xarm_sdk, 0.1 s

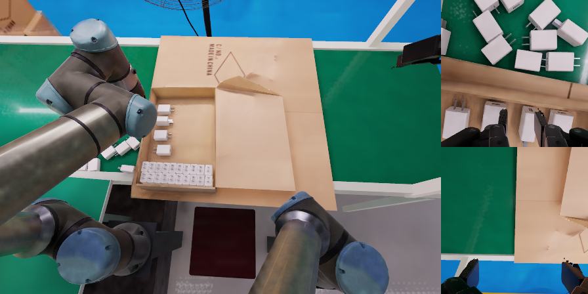R 378 -362 427, 51 -1 -86, 0 100 -1, 87. L 411 271 130, 0 0 -100, 98 19 0, 31. Camera 70 -8 750, 36 4 -93, 5 -100 -2
right.set_servo_cartesian([377.6, -362.2, 426.5, -179.2, 30.5, -179.3])
right.set_gripper_position(844)
left.set_servo_cartesian([411.2, 270.5, 129.5, -179.9, -0.1, 101.0])
left.set_gripper_position(304)

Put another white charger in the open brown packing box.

right.set_gripper_position(850)
left.set_servo_cartesian([392.3, 299.0, 150.6, -180.0, 0.0, 109.2])
left.set_gripper_position(441)
